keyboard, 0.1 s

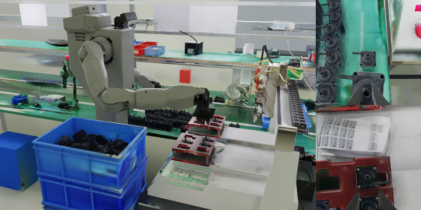R 259 643 1480, 22 87 45, 92 -2 -40, 21. L 123 808 2151, 66 71 -25, -34 -1 -94, 11. Camera 1017, 0 34 94, 100 0 0

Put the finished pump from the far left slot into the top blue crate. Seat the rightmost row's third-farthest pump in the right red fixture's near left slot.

R> a1 f8 s1 z8 L> x11
